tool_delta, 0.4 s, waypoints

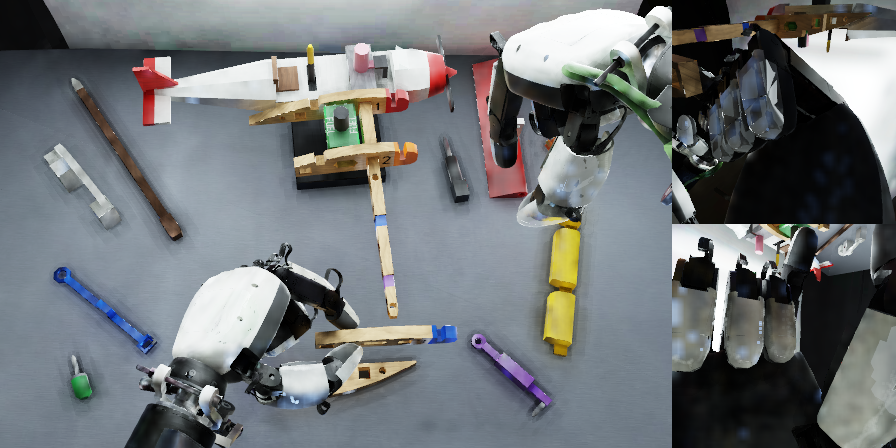R 143 501 282, -58 76 -28, 20 -20 -96, 41, tips 38 105 70, 40 41 77, 25 72 4, 40 72 -9, 54 69 -26. L 15 620 191, 100 4 7, -7 -11 99, 10, tips 31 -86 66, 31 -52 66, 17 -69 6, 31 -69 -8, 46 -70 -20. Camera 745, 0 90 44, 100 0 0

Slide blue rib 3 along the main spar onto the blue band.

R500500500500500500507t500500500i500500500 L519507496496496488490t500500500
